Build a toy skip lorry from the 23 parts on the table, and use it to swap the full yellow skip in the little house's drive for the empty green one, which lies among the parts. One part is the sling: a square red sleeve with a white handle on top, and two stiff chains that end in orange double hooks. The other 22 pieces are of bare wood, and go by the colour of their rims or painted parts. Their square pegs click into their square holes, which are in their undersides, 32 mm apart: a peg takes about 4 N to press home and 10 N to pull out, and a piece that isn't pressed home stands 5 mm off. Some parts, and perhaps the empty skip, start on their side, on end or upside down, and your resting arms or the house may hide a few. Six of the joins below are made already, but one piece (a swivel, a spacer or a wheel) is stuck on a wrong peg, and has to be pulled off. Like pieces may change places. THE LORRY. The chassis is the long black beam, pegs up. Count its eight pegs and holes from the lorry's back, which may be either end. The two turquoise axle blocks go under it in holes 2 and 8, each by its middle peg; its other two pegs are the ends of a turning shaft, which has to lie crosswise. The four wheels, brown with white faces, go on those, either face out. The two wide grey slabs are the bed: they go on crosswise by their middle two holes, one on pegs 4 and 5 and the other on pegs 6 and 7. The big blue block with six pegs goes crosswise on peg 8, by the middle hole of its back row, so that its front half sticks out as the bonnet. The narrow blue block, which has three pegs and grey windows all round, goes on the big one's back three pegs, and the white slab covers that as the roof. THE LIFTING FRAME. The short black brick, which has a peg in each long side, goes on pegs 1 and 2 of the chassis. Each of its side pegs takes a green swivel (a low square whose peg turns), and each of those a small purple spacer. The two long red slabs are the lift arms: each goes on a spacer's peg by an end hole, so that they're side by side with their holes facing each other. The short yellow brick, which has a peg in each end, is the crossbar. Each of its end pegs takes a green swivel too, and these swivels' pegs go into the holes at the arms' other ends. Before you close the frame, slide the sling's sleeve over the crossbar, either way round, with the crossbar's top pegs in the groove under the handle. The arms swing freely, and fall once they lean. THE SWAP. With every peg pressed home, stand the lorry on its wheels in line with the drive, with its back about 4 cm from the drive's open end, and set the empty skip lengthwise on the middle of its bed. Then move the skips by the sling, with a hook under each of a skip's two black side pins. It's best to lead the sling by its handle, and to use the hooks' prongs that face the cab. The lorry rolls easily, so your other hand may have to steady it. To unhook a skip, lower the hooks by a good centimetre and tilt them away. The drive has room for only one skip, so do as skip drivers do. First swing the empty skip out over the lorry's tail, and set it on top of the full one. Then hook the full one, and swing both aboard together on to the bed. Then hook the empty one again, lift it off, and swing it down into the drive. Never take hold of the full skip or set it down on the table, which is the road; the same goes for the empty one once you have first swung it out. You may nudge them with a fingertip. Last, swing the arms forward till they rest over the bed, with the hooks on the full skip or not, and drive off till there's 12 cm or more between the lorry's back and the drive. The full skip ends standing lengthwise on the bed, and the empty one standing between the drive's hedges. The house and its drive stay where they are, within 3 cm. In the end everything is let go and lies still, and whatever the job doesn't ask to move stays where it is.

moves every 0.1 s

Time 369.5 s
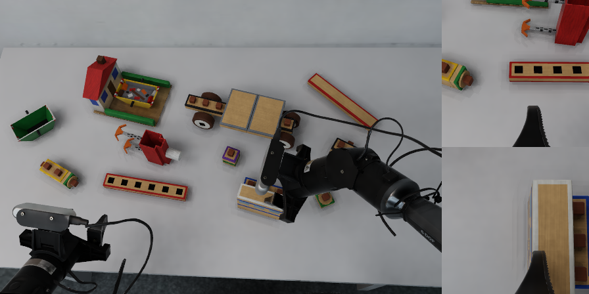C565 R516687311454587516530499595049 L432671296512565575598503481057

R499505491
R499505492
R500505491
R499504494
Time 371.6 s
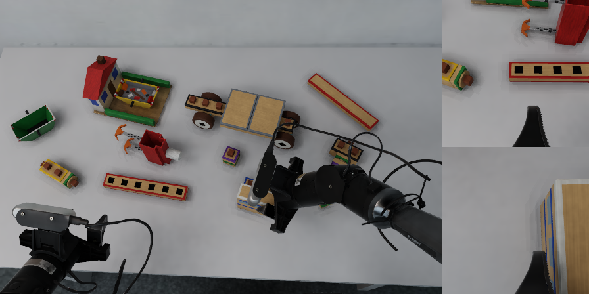C565 R512694309453587518533498594049 L432671296512565575598503481057

R497509501
R497509501
R497510500
R497511501
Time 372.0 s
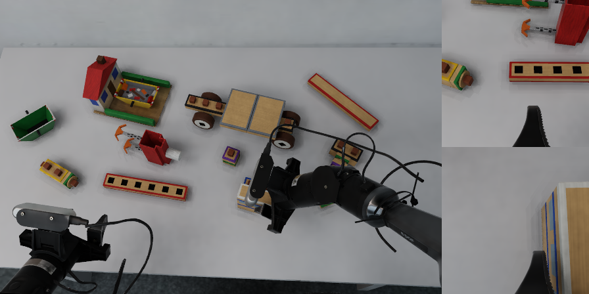C565 R511696309453587518533498594049 L432671296512565575598503481057

R497511501
R498508500500499499460
R499505500500499499460
R500504500500499499467
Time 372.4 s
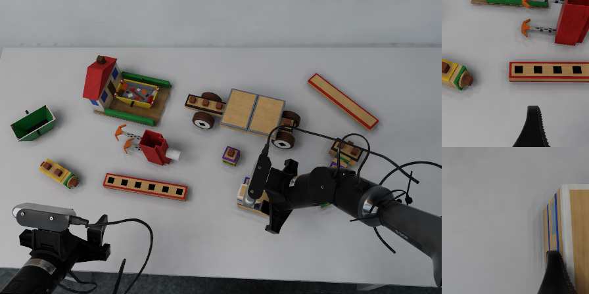C565 R511697309453587518533498594031 L432671296512565575598503481057

R500504500500499499470
R500504500500499499470
R500504500500499499470
R500503500
R500503500
R500503500
R500503500
R500503500
R500503500
R500503500
R500503500
R500494500
R500484500500500500490
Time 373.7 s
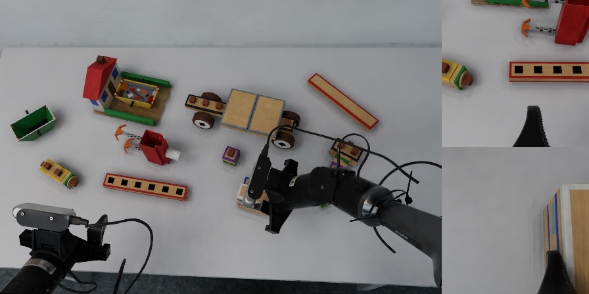C565 R511697309454587518533498594031 L432671296512565575598503481057

R497467507498506501490
R494450514498511503490
R495437522498518504490
R498433525499522505490
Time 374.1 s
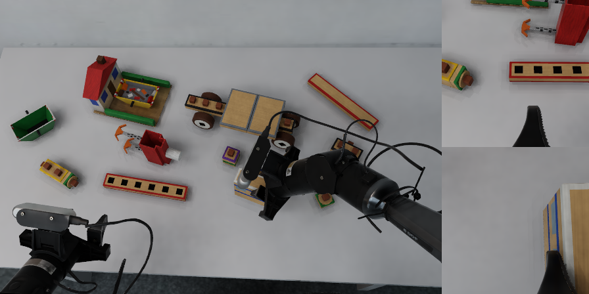C565 R509685314455587521544501590031 L432671296512565575598503481057

R504435524499524504490
R508438523500525503490
R512445522500525503490
R515451522500525502490
